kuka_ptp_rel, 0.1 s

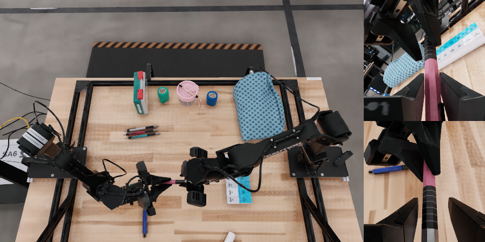R joints 17 104 78 -23 10 18, -105 12 163, -1 66 -75, 99 -7 -8, 29. L joints -35 104 32 59 -52 34, -108 63 146, 31 -94 -14, -71 -13 -69, 13. Camera -305 5 1044, 43 1 -90, 0 -100 -1

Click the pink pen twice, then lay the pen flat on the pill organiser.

R: PTP_REL {A1 0.09, A2 1.24, A3 2.52, A4 -2.93, A5 0.34, A6 -1.02}
R: GRIP(29.8)
L: GRIP(0.0)
